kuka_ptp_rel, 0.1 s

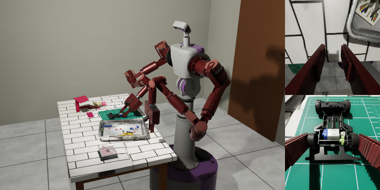R joints 154 -74 -158 -114 18 103 72, 457 -115 23, 72 0 -69, -1 -100 0, 74. L joints 34 63 -45 -111 -62 120 -58, 403 319 90, 0 -4 -100, -8 -100 4, 24. Camera 956 1676 847, -32 -88 -34, -94 34 0

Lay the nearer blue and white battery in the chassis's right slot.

R: GRIP(68.3)
L: PTP_REL {A1 -3.82, A2 1.24, A3 5.34, A4 0.85, A5 -2.41, A6 -3.67, A7 -2.57}
L: GRIP(23.9)
